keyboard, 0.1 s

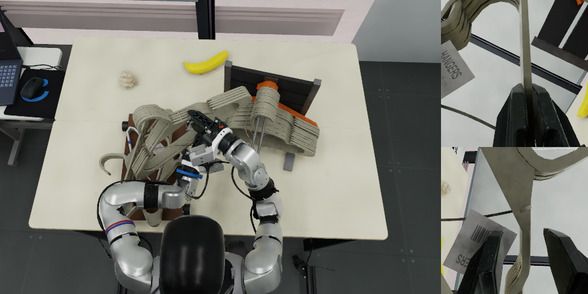R -68 719 370, -77 6 64, -3 -100 6, 33. L -42 822 380, 31 -29 90, 44 89 14, 5. Camera 1102, 0 93 38, 100 0 0

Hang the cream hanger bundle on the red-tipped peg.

R> x33 L> x5
